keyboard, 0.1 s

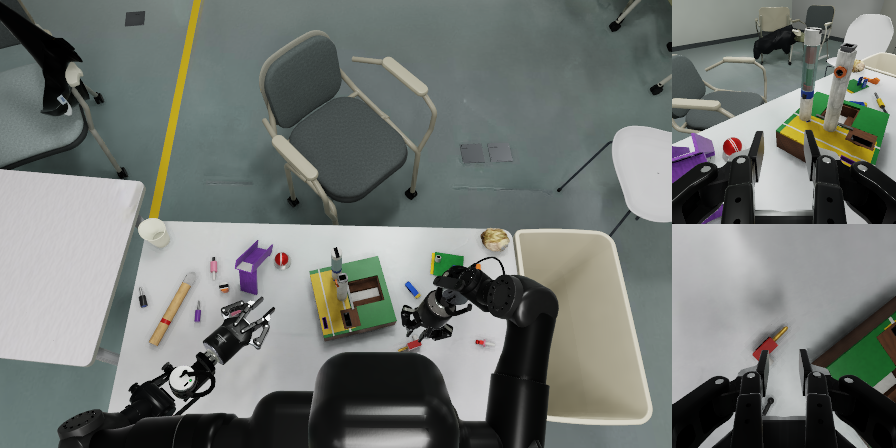R 204 1237 234, -23 94 -25, -91 -12 41, 30. L -182 1170 293, 64 26 72, 75 0 -66, 38. Camera 1372, 0 91 41, 100 0 0

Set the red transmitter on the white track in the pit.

R> d1 f5 w1 i1 q4 l1 x1
